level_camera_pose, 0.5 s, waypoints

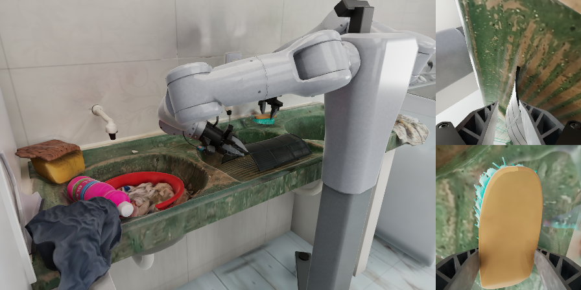R 240 403 1360, -5 98 19, -65 -18 74, 47. L 86 383 886, 88 48 1, -43 79 44, 22. Camera 454, 0 38 93, 100 0 0
R560601590495598519435482574047 L521596472588548501457579544022

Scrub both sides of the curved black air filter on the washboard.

R559602590495598519435482574012 L521596471588548501457579544023
